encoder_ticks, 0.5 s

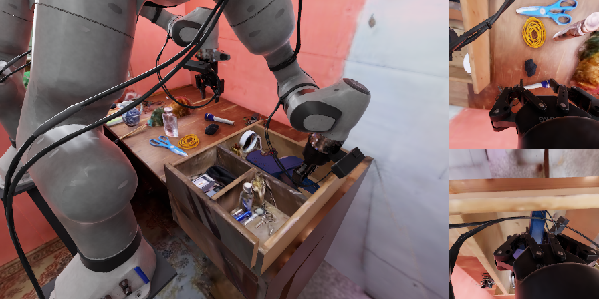R joints 0 25 -23 -122 31 138 -128, 515 -496 46, 2 20 -98, -99 14 1, 34. L joints -12 29 -17 -95 10 122 -35, 608 2 168, 1 0 -100, -7 100 0, 71. Camera -49 -660 538, 62 54 -57, 66 -75 1
2049,2333,1782,654,2402,3620,596,34,1910,2380,1858,971,2157,3441,1647,71

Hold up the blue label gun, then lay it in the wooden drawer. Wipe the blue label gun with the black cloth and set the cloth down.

2038,2352,1795,658,2421,3635,579,0,1921,2330,1852,968,2135,3389,1663,88
